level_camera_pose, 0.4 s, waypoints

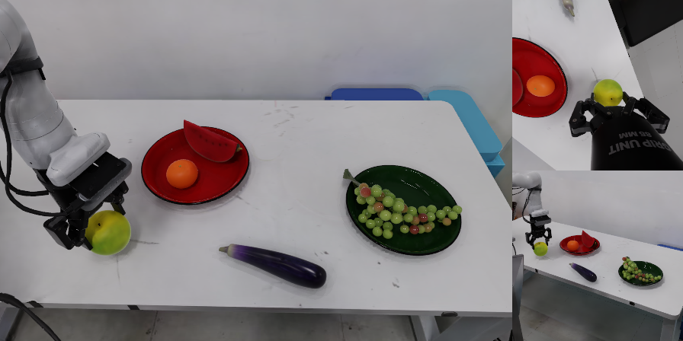R -290 543 340, 0 100 -1, -47 -1 -88, 76. Camera 611, -1 75 66, 100 2 0
R427636335500600499453499412076

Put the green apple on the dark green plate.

R438624337502600500459501409070
